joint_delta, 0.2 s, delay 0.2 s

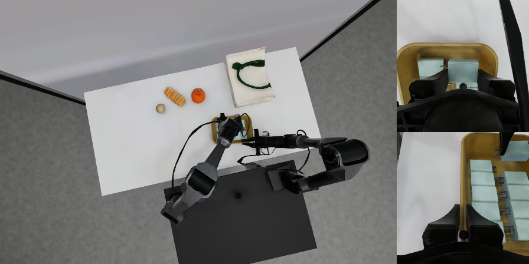R joints -5 121 -26 99 51 -3, 232 -128 63, 12 78 -61, 99 -12 5, 8. L joints -47 136 -101 8 58 46, 345 -11 75, 12 4 -99, 99 -10 11, 47. Camera 291 124 895, 6 -1 -100, -20 -98 -1

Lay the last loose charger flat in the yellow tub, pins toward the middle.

R500500502497500503494 L508516498503481506494
